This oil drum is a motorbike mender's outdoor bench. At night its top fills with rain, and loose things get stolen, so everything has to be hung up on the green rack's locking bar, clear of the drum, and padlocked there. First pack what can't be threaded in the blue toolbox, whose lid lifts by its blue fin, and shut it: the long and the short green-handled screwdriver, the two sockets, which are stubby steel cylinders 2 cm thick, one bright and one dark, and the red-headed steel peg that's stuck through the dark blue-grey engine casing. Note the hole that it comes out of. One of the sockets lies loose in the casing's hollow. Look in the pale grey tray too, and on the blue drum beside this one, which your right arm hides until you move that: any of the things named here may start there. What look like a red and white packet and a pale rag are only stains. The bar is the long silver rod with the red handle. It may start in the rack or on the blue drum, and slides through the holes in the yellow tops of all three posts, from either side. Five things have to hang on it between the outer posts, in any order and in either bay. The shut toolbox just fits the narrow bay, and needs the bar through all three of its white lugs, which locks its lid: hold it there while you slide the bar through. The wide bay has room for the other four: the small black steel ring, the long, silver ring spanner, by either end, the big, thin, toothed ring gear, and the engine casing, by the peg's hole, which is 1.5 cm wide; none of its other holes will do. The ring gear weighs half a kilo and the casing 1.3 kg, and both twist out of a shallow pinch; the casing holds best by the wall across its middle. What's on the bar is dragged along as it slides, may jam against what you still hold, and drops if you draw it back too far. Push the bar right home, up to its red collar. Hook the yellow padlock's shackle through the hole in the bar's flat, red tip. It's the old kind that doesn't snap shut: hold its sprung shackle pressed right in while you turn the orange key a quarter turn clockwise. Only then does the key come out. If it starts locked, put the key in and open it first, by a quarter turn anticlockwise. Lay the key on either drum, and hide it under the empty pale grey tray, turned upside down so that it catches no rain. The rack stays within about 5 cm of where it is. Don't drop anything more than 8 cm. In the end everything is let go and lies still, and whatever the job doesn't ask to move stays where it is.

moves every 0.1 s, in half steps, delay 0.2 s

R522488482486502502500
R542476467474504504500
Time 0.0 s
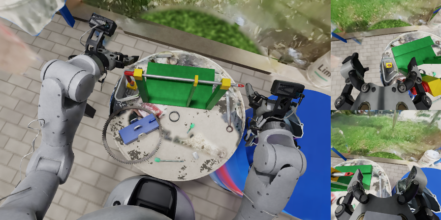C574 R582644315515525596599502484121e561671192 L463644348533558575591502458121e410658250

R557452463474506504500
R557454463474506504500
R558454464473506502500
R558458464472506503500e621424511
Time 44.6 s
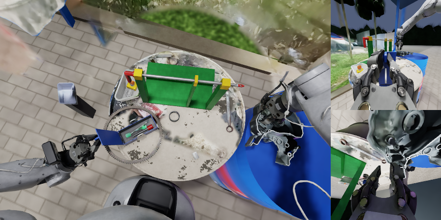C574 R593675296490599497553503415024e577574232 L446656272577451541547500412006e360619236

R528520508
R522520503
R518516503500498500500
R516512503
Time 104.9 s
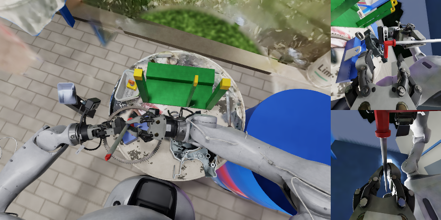C574 R471640279402479504488539409010e585611234 L463668283599495513501409460064e368643210

R576500513508520487492 L500500500508506518500
R575500511510520486492e556486440 L499502498508506518500
R575500511510520486492e553490437 L499502498508506518500
R578496513508520487492 L499504498508506518500
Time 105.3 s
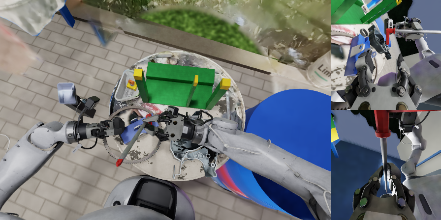C574 R485641282402489516480547414010e595606225 L463668283599508509511411455064e366641210

R578496513508520487492 L499502498508506518500
R576498513510520486492 L499502498508506518500
R576498513510520486492 L499502498508506518500
R575498511510520486492e533500433 L499502496506506519500
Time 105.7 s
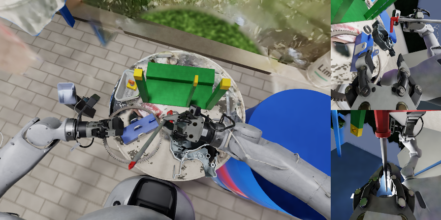C574 R500641284404497529474555421010e603604213 L463670283598521506521416450064e364637213

R575498511510520486492e528504432 L499502496506508519500
R575498511509520489492 L499504498508508518500
R576498513508520487492 L500502500508506518500
R576498513508520487492 L499500498508506518500
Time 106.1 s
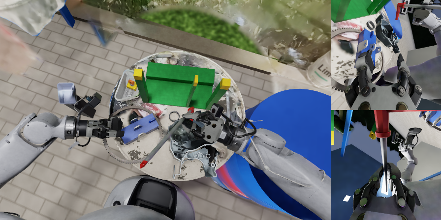C574 R515641287409504542470563429010e609603200 L463671282594534503529422445064e362634215

R575498511510520486492 L499500498508508518500
R577500511510520486492 L499502498508506518500
R575498511510520486492 L499502498508506518500e498492513
R575498511510520486492 L501502497508508518500
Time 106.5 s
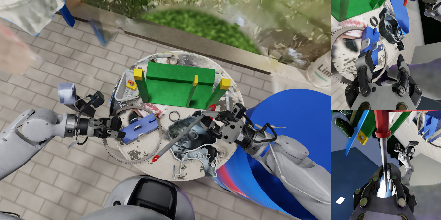C574 R530641289416509554468571438010e612602189 L462672282589546501537429440064e360630219

R575498511508520487492e504516446 L501500502508506518500
R575498511508520487492e502518449 L499500498508506518500
R577500511509520489492 L501502497508508518500
R577502511511522488492 L501502497508508518500
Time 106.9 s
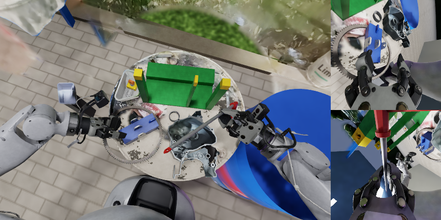C574 R545641292426514566468579448010e613604179 L462673282582557500544438435064e360628222

R577502511510522486492 L499502498508508518500
R575498509508520487492 L499502498508506518500
R578496513510520486492 L499502498508506518500
R578498513510520486492 L501502497508508518500
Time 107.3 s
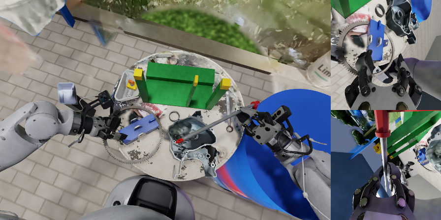C574 R560641293437515576469585457010e612605172 L462674281573568500548447430064e359625227

R577500511508520487492 L501502497508508518500
R577498511510520486492 L502500499508506518500
R577498511510520486492 L500500500507506517500
R577500511510520486492 L500500500507508517500
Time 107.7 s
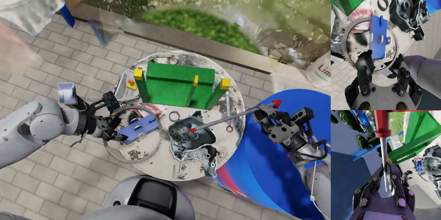C574 R575641296450515585473591468010e612606168 L461675281563578500552458426064e360624232

R577498511510520486492 L502500499508508518500
R575500511508520487492 L504498499507506517500
R575502509508520487492 L504498499507506517500
R576504509508520485492 L502500499507508517500
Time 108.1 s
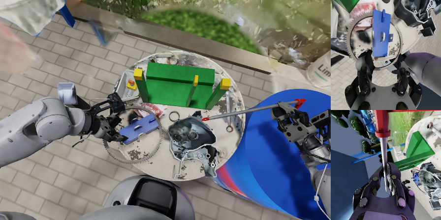C574 R590641298464513592479595479010e612607165 L461676280552585501553468421064e362626236

R576506509508520485492 L504500499509508516500
R575504509508520487492 L504500499507506517500e513494534
R573506510508520487492 L505500496507506517500e514488537
R573506510508518487492 L500500500508508518500
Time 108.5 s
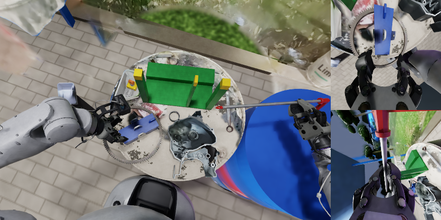C574 R606640300479509597486598488010e612607165 L461676280541591503553479418064e366628241

R568506509506518487492 L500500500507508517500
R559506508505516488492 L504500501507506515500e514490531
R546504506505512490492 L504500499506504511500e510480530
R540504506504510492492 L500498500505504509500
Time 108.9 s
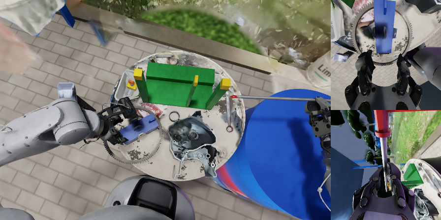C574 R620640302492504600495600495010e612607168 L461677280530595506551489415064e369627247

R531506505503508495492 L498500501505502509500
R516504503
R498506507499502498492 L504506501501502504500e501478516
R489504512 L503512501502502506500e502474520
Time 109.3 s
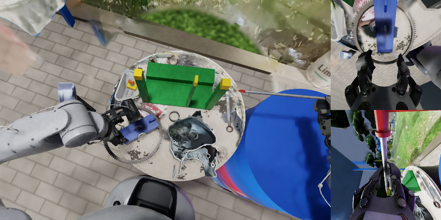C574 R626640303497502600498600498010e612607170 L460677280524597508550495414064e371625251

R485502511501502497492e500510506 L499514504504502505500
R487502511e499510504 L501514504504502505500
R488508508 L503514503
R490508508 L504512501501502504500e508484518
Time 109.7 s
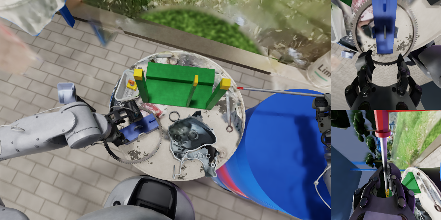C574 R624640305499501600500600499010e612607171 L460680280521597509549498413064e371623254

R489502510500502500492 L503512501e506476519
R492500507 L499504504
R494500502
hold
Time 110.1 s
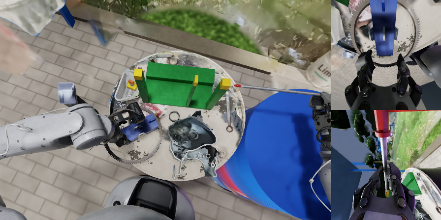C574 R623641307500501600500600499010e612608172 L461682280519598509548499412064e372621256

hold
hold
L503522503501500502522
L506544504501500502522
L506532498498500501513
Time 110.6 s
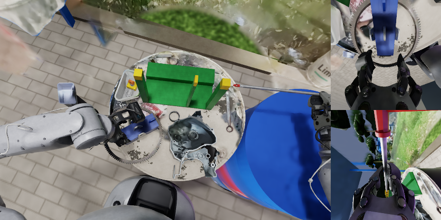C574 R622641307500501600500600499010e612608172 L461684281519598511548500412072e373622256

L505528496
L507532502e506494511
L506536500e506492511
L501518502
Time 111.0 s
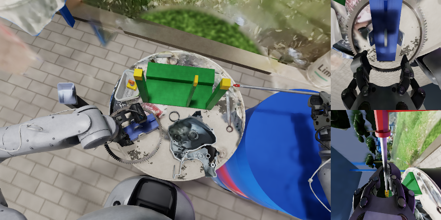C574 R622641307500501600500600499010e612608172 L463691281519598510548499412085e374623257

L503514501
L505514503
L504516501
L504516499
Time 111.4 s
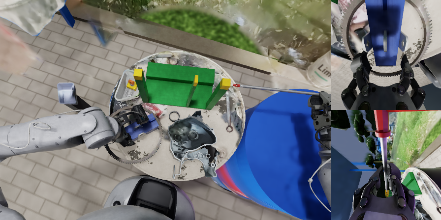C574 R622641307500501600500600499010e612608172 L463694282518598510548500412085e375623258

L506516498e505494509
L506516498e506492511
L503512503
L503506501
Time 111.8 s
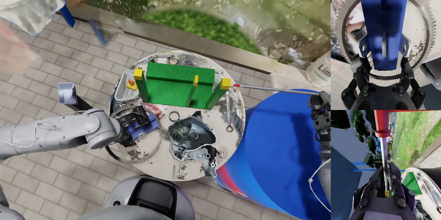C574 R622641307500501600500600499010e612608172 L464698282518598510548500412085e376623259

hold
hold
hold
L502500499502502499460
L502500499500502500460
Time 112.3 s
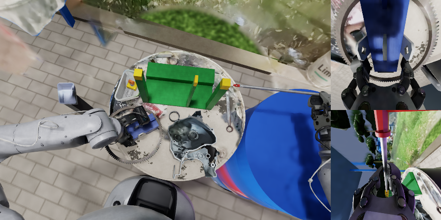C574 R622641307500501600500600499010e612608172 L464698282518598510548500412085e376623259

L501500497500500500460
L501500497500500500460
L499500498500500500460
L499500498500500500460
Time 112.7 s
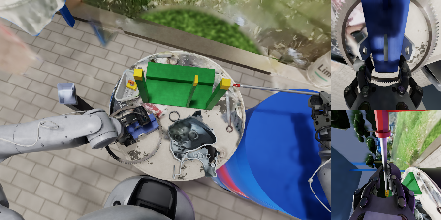C574 R622641307500501600500600499010e612608172 L464698282518598510548500412071e376623259

L494476494
L487450492
L489434497
L492432502
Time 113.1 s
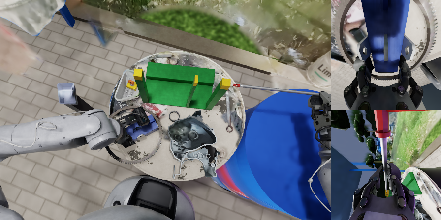C574 R622641307500501600500600499010e612608172 L462694280518598509548499412071e375621259

L499458503
L502484506
hold
hold
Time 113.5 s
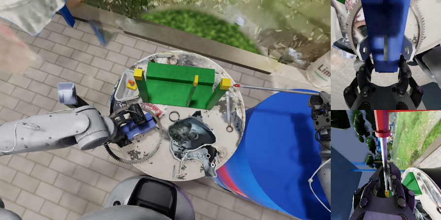C574 R622641307500501600500600499010e612608172 L461686280518598510548500412071e375618260

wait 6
L525462494492490507490
L551428490484478516490
L578408494485476513490
L576408494486476515490
L572414502492474515490
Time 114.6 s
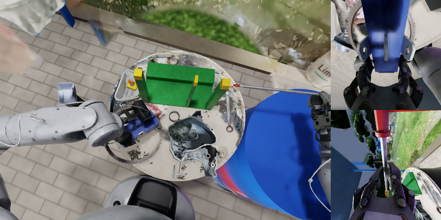C574 R622641307500501600500600499010e612608172 L470675277509600500560495420072e385613269

L577418504497470511490
L585428502502468508490
L589436503508468506490
L580454501508472504490
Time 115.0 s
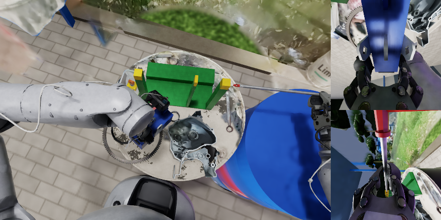C574 R622641307500501600500600499010e612608172 L485659276501600497578497437071e405591279

L572460514513466508490e618304443
L577460523515462508490e625334430
L581466524514462506490e623374426
L581476524514466504490e616416431
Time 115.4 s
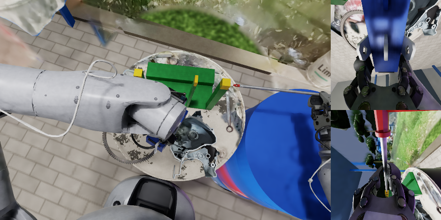C574 R622641307500501600500600499010e612608172 L499652273499600497586499450071e424568275

L571484519511474503490
L569498513506476500490
L572506508501474497490e584490456
L568510509501474497490e582496454
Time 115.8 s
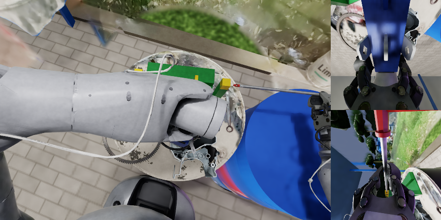C574 R622641307500501600500600499010e612608172 L515649276498600503595503470071e444555264

L564508530504478499490
L557508540502482499490
L539508529499486498490
L519506532499494498490
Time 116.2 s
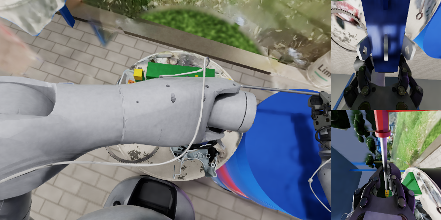C574 R622641307500501600500600499010e612608172 L529651279499600502599501486071e457556259

L506502538e524504484
L505500541e525502481
L501498529
L502498525
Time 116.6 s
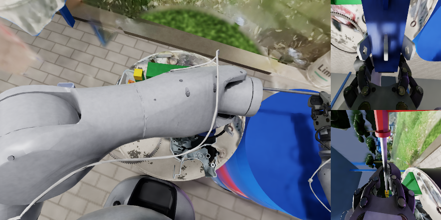C574 R622641307500501600500600499010e612608172 L531652285499600501599501488071e463558257

L502500520
L503502522
L504500520e514506491
L504500518e514504491
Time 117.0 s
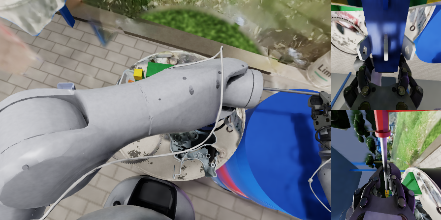C574 R622641307500501600500600499010e612608172 L531651289499600502599501488071e465559256

L502498520
L502498520
L502502512
L502502508
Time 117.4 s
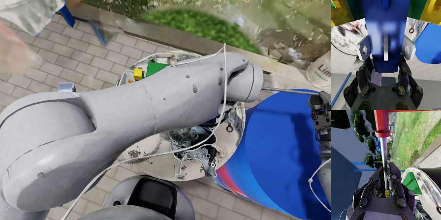C574 R622641307500501600500600499010e612608172 L532651292499600502599501488071e466560256

L501500504
hold
hold
hold
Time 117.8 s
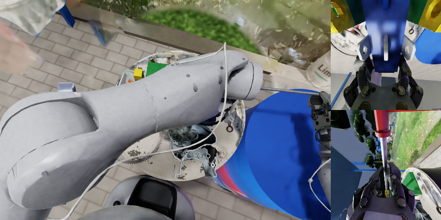C574 R622641307500501600500600499010e612608172 L532651293500600502599501488071e467561256

L501498504
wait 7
R488500502 L503500516501500497490
R480500504 L505500530503500497490
R482500504 L503500522
R484500503 L501502516
R480500502 L504504518
R480500502 L501504523
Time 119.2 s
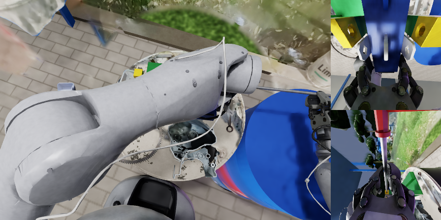C574 R620641307501501600500600499010e612608172 L533651297501600503599499488071e467563257

R488502502 L502502512
R490502503 L501502508
R488502502 L501502510
R484502503 L501502515
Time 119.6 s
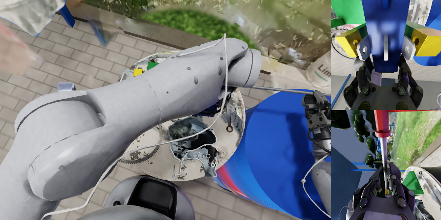C574 R617641307501501600500600499010e612608172 L533651300501600503599499488071e468565258

R486502502 L501502515
R486500502 L501504510
R492500501 L502504506
R496502501 Le492502509
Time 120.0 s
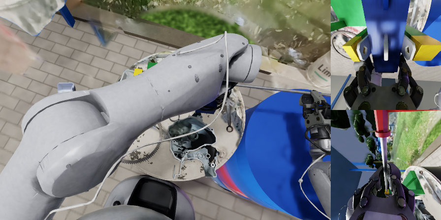C574 R615641308500501600500600499010e612608172 L533651303501600504599499488071e469567258

R496502501 Le492500507
hold
hold
hold
